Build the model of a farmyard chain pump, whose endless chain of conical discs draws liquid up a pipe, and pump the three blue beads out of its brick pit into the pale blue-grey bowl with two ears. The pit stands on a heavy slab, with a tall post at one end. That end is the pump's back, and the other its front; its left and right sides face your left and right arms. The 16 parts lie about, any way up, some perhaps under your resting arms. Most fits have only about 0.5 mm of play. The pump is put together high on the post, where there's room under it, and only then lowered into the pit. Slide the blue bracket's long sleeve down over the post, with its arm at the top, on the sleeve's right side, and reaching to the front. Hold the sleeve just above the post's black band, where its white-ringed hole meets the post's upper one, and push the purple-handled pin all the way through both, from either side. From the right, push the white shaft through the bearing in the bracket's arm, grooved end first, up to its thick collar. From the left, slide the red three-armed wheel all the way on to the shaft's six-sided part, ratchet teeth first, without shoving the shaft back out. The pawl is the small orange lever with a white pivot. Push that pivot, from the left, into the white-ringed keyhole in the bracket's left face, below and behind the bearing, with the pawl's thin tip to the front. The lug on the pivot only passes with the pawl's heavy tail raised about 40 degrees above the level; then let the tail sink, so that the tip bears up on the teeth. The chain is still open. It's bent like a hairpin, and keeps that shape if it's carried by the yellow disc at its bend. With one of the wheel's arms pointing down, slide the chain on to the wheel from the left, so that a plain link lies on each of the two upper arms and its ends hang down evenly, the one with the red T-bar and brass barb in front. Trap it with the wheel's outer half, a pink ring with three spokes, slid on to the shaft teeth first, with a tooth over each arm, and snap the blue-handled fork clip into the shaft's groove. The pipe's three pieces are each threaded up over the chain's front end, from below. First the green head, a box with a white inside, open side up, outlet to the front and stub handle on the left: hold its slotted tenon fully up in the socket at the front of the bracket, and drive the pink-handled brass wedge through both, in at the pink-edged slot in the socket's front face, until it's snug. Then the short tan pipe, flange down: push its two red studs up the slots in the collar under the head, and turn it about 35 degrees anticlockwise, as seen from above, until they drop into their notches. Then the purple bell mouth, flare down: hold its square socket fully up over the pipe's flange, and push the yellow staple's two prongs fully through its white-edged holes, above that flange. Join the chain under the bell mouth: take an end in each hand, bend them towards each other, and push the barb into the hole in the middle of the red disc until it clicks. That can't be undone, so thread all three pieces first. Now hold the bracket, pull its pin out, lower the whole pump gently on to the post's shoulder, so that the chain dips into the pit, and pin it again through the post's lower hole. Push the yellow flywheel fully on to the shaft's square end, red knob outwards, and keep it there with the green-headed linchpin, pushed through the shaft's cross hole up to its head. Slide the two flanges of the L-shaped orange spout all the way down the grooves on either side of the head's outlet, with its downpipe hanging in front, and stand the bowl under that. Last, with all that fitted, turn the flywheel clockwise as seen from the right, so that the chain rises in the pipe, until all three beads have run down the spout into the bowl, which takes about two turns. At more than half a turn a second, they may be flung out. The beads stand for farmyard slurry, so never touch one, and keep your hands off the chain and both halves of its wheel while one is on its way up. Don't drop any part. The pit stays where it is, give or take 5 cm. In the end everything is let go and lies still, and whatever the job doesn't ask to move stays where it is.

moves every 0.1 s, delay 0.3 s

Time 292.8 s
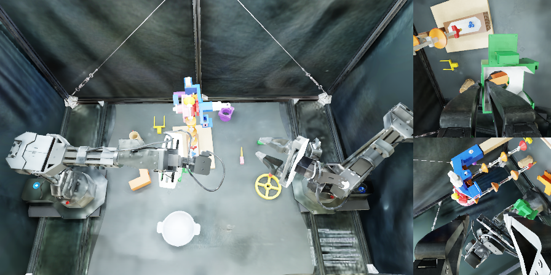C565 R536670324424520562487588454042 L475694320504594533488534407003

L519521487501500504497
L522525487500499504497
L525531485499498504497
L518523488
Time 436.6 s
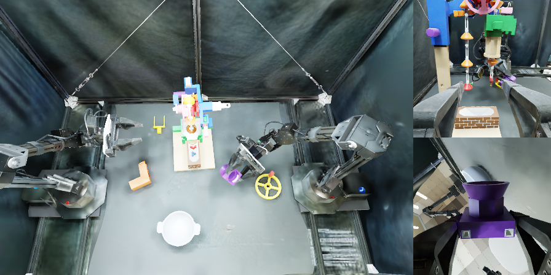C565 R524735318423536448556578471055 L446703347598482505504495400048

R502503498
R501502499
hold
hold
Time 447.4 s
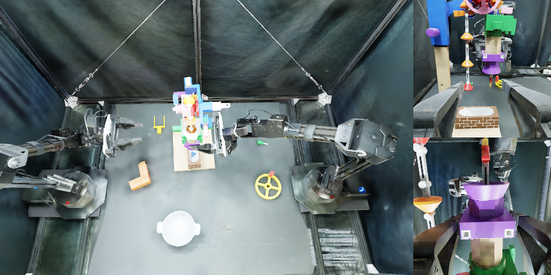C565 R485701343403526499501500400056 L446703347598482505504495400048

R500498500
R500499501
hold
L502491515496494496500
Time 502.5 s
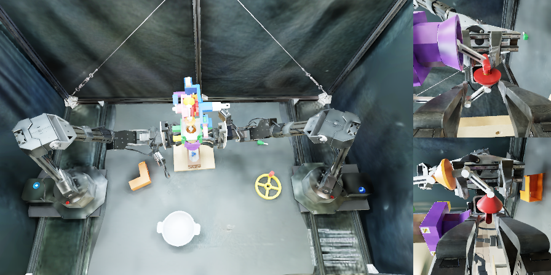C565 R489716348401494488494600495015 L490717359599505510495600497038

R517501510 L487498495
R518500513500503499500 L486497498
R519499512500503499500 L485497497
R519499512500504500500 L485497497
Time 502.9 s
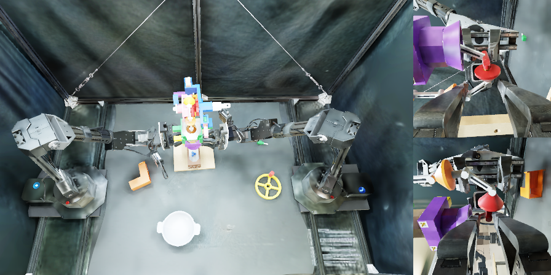C565 R490717346401493486494600495013 L488717359599505510495600497037

R517499512500504500500 L487497497
R515500511500503500500 L488498497
R515500512500503499500 L489498497
R516500511500503499500 L489497496
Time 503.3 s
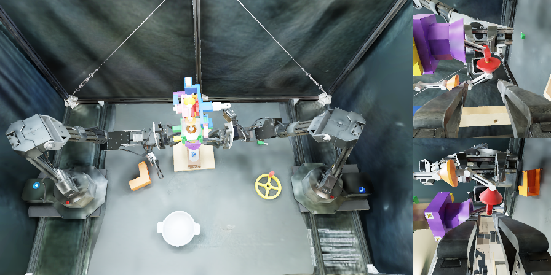C565 R495717347401493486494600495013 L484717358599505510495600497037

R515500511500504499500 L490498496
R511500510499503500500 L492498497
R508501510499503500500 L495499497
R507501510499503499500 L497500498
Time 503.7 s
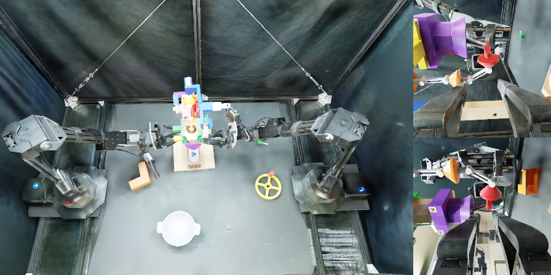C565 R498716348401494486494600495013 L481717358599505510495600497037

R507502510500504499500 L498499497
R507502510500504499500 L498500497
R506501511499504499500 L497499497
R504501509 L498499498
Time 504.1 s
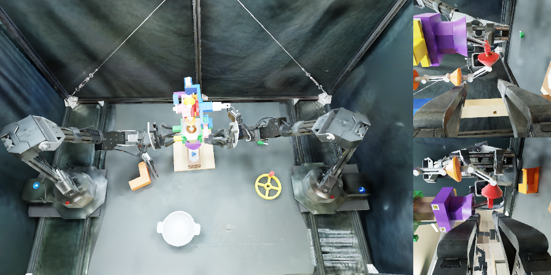C565 R499716347401493486494600495013 L480717358599505510495600498037

R503500506
R502500502
hold
hold
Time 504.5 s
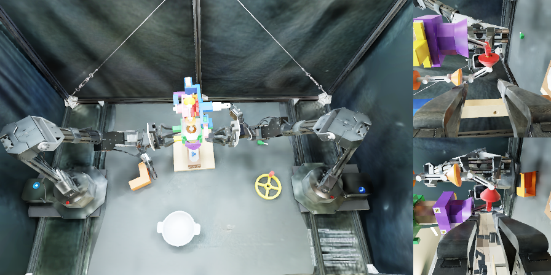C565 R500716350401494488494600495013 L479716358599505509495600497037

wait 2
R506490505508502503500 L487486505503498499500
R512480509515504505500 L474472510506496499500
R514476511518505506507 L469467515508495499500
R512476510517505506507 L471470515508495499500
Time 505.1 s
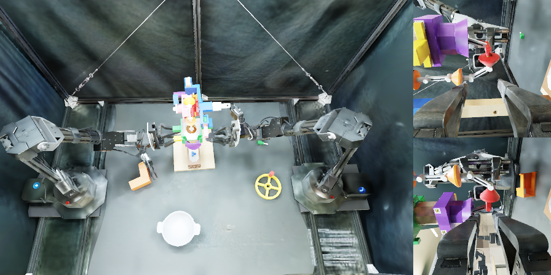C565 R500716350401494489494600496013 L478716357599504509496600498037

R509482508514503505500 L478476511507496500500
R508483508513503505500 L482476514507495500500
R507483508514504506500 L483474516508494500500
R506485507513504505500 L486475517508494500500
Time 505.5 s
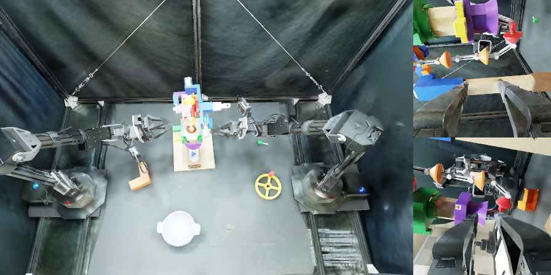C565 R504709354401489493488598514019 L469705361599501514498600505037

R505484509515504506508 L495473522511492499500
R505482511518505506508 L503470528514490498500
R503487508513504504500 L505479522510492499500
R501486508512503505505 L516485520509493498500
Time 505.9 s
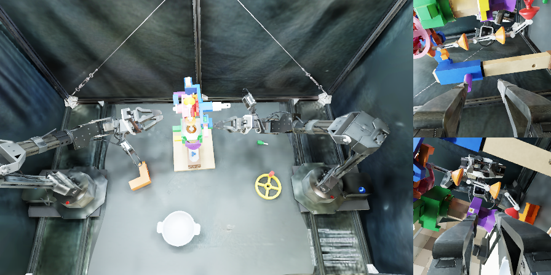C565 R507703357402483495483594530019 L462696365598499521498599514037

R500484509515504506500 L528488521511492498500
R499485509514503506500 L530492518508494499500
R498484511515504506500 L520496511503497499500
R496483513518505507500 L510499507
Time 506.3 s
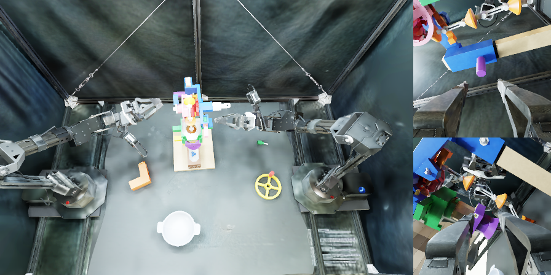C565 R508700360402479497480586546028 L462688373595495531496596528037

R494483515520506508508 L505500504
R492485516520506508508 L505500503
R490487515519506507508 L505500502
R489488515519505507500 L504500501
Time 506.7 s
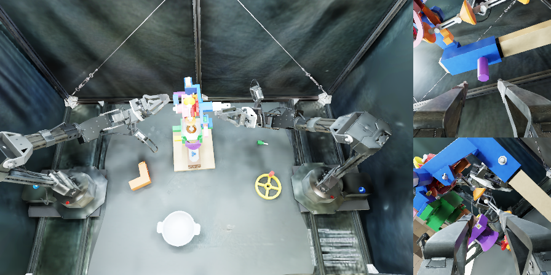C565 R508693363404471497476571566032 L468686377593492535496594534037

R486490515520505507506 L502500500
R484491515520506508505
R482492515520506508507
R480493514519505508505
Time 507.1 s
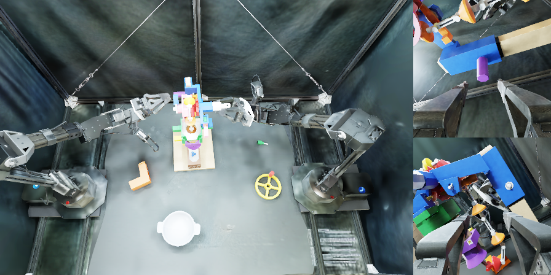C565 R505688368407463495476550583042 L469686378593491535496594534037

R478495511518504507506
R479496508516503506500
R481498505513502505500
R483497504510502504505
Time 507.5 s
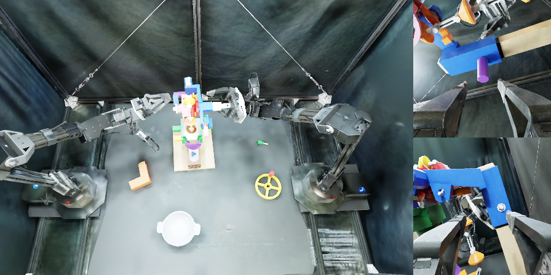C565 R500685374410456492480525595050 L469686378593491535496594534037

R485499503508501504500
R487499502507501503500
R487499502506501503500
R487498501506500503500
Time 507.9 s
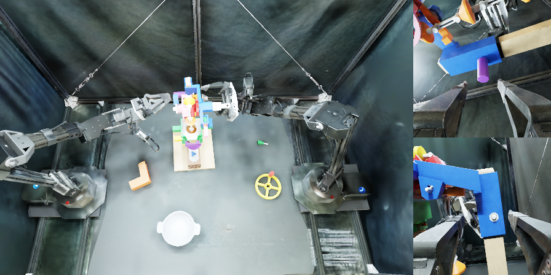C565 R495684377413453489483509598055 L469686378593491535496594534037

R488499501506500503500
R489500500505500502500
R492500498503499501500
R494500497
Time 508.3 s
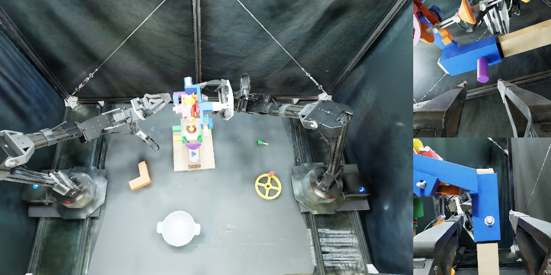C565 R493684378414451488485502599056 L469686378593491535496594534037

R495501497
R495500497
R495500498
R496500498
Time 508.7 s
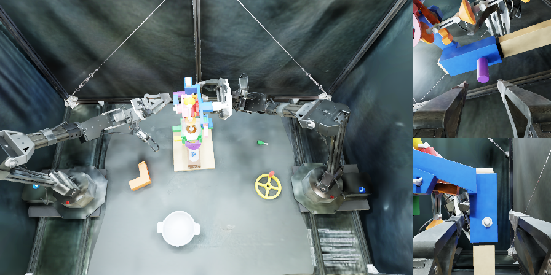C565 R492683379414450486486498599056 L469686378593492535496594534037

R498500499
hold
hold
hold
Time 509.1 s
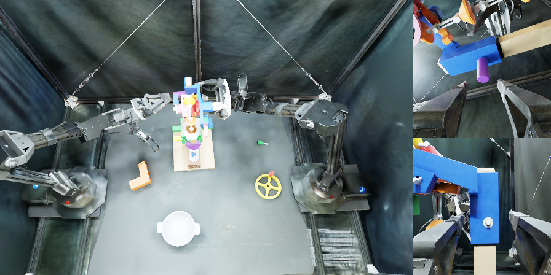C565 R490683378415450485485497599056 L469686378593492535496594534037

R493497499 L507500502
R489493498 L512499503499500500500
R487493499 L514498504
R489494499 L512498504
R493496501 L508499502499500500500
R495497502 L506498503
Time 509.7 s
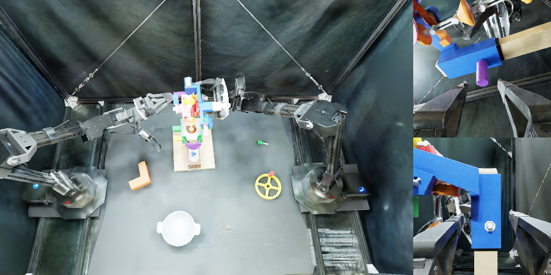C565 R488682377415450485484496599056 L471686378593492535496594534037

R495496501 L507498503
R493495501 L508498503
R493495500 L508498502
R495497501 L506498502
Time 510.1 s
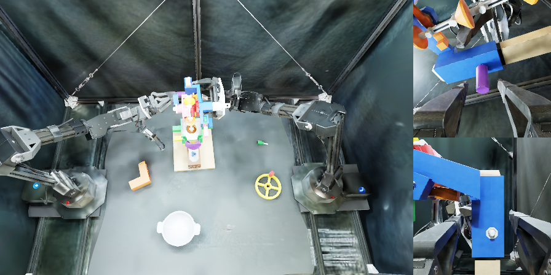C565 R485681377415450484484496599056 L474686379593492535495594533037

R496499501 L504498502
R498499502 L502498501
hold
hold
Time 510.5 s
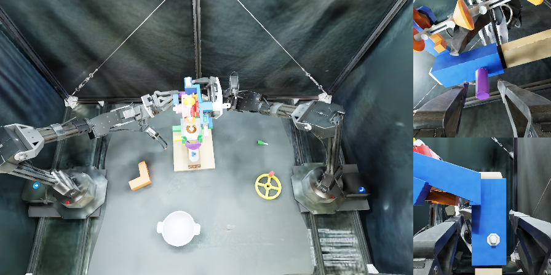C565 R483680377415450484484496599056 L477686380593493535495594533037

L500497500
R500500502498500500494 L500499501500500500494
R500499501498500500494 L500499500500500500494
R500499500499500500487 L500499500500500500487
R500499500500500500487 L500499500500500500487
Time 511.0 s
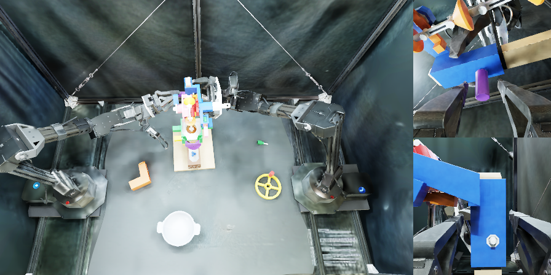C565 R483679377415450485484496599056 L477686380593493535495594532037

R500500500500500500487 L500498500500500500487
R500499499500500500487 L499499500500500500488
R501499499500500500488 L500500499500500500490
R501499499500500500494 L500501499499500500491
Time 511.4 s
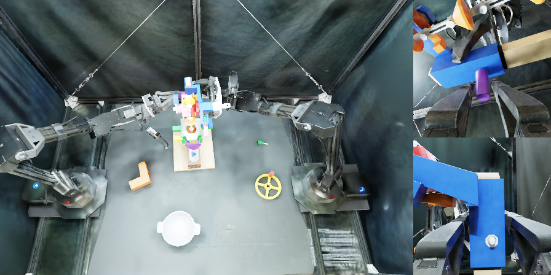C565 R483679377414450485485498599040 L477686380593493535495594533020

R500500499500500500494 L499501500499500500494
R500500500500500500494 L499500500500500500494
R500500500500500500504 L500501499500500500504
hold
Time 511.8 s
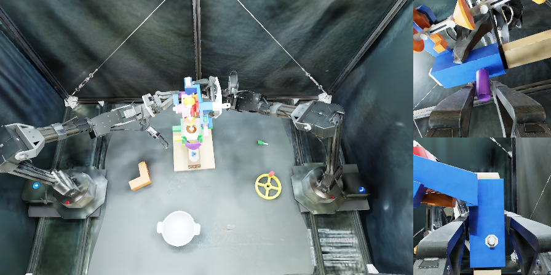C565 R483679377414450486485498599040 L477686381593493535495594533017

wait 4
L497499500
L495499499
L491500499
L487500498
L484499498
L484499498
L486499499
